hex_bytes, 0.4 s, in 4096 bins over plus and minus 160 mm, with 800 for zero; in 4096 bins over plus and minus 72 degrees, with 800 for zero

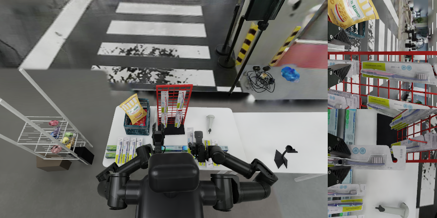R 219 1165 447, -4 82 57, 100 2 5, 21. L -32 1089 571, -1 25 97, 100 0 1, 37. Camera 1429, 1 84 54, 100 -1 0

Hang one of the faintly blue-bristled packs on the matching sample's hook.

B464FD5EC844A5E7BFDD83B54FF6E47FD5917FFA76
